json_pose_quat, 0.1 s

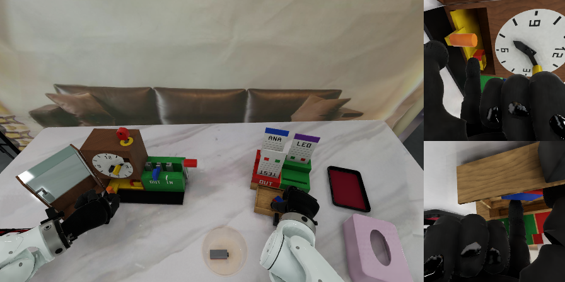R 492 -226 30, 59 40 -71, -56 83 0, 31, tips -8 -137 185, 2 -176 180, -8 -135 90, 7 -131 85, 13 -128 73. L 487 315 61, 70 27 -66, 55 -79 26, 31, tips -28 138 182, -24 175 174, -19 137 89, -7 134 77, 6 123 69. Camera 169 -13 617, 71 0 -70, -1 -100 -1
{"right": {"position": [0.492, -0.226, 0.030], "rotation": [0.367, -0.270, 0.883, 0.112], "gripper": 0.031, "thumb": [-0.008, -0.137, 0.185], "index": [0.002, -0.176, 0.180], "middle": [-0.008, -0.135, 0.090], "ring": [0.007, -0.131, 0.085], "little": [0.013, -0.128, 0.073]}, "left": {"position": [0.487, 0.315, 0.061], "rotation": [0.005, -0.852, -0.322, -0.414], "gripper": 0.031, "thumb": [-0.028, 0.138, 0.182], "index": [-0.024, 0.175, 0.174], "middle": [-0.019, 0.137, 0.089], "ring": [-0.007, 0.134, 0.077], "little": [0.006, 0.123, 0.069]}}

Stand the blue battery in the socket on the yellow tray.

{"right": {"position": [0.490, -0.226, 0.021], "rotation": [0.366, -0.269, 0.884, 0.113], "gripper": 0.034, "thumb": [-0.007, -0.137, 0.185]}, "left": {"rotation": [0.005, -0.851, -0.322, -0.414], "gripper": 0.034, "thumb": [-0.027, 0.138, 0.182]}}
